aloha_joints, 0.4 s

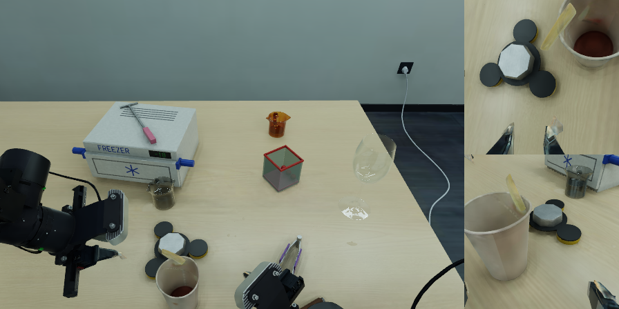R joints 63 94 19 60 15 2, 216 27 82, 64 72 -27, 75 -66 0, 88. L joints 2 72 56 -51 31 82, 280 227 133, 31 -50 -81, -95 -16 -27, 23. Camera -34 30 605, 76 0 -65, -1 -100 0
[0.029, 1.263, 0.969, -0.894, 0.534, 1.435, 0.26, 1.099, 1.640, 0.338, 1.040, 0.261, 0.039, 1.00]

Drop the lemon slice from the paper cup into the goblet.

[0.005, 1.666, 1.302, -1.306, 0.779, 2.113, 0.25, 1.108, 1.840, 0.439, 1.159, 0.148, 0.005, 1.00]
